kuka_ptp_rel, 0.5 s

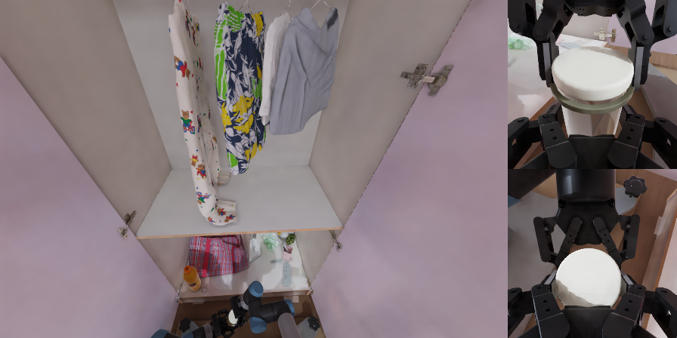R joints -173 -79 111 -113 -62 -108, 447 51 175, -18 45 -88, 92 38 0, 64. L joints -201 -55 141 -233 -130 23, 446 57 127, 37 -82 -43, -91 -42 1, 61. Camera 174 -32 1463, 80 -6 -60, -6 -100 1

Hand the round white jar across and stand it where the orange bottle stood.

R: GRIP(84.7)
L: GRIP(21.0)
